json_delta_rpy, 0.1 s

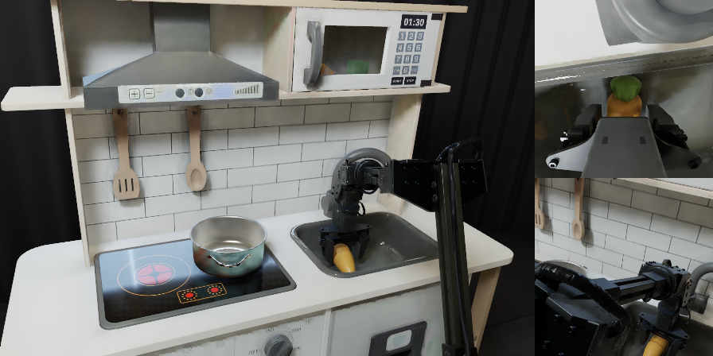R 380 -129 -33, 1 0 -100, -21 -98 -1, 48. Camera -192 330 396, 83 -43 -37, -44 -90 4

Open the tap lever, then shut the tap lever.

{"arm": {"position": {"x": 0.0, "y": -0.1, "z": 10.3}, "grip": 0.96}}
